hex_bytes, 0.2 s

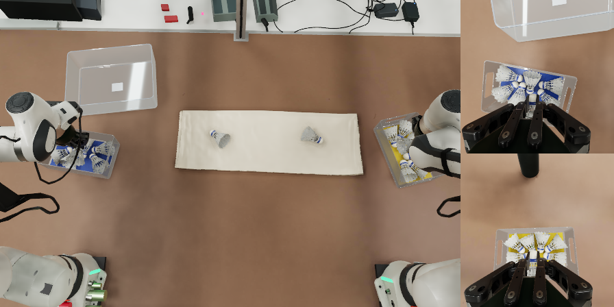R 636 1117 436, 25 96 7, 24 0 -97, 19. L -547 1135 432, 0 100 0, 100 0 3, 19. Camera 1241, -1 94 33, 100 1 0

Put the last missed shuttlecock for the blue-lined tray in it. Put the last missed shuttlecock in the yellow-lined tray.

7CB82A91A8ED80583DFF37FC80C8EC800800800FFD
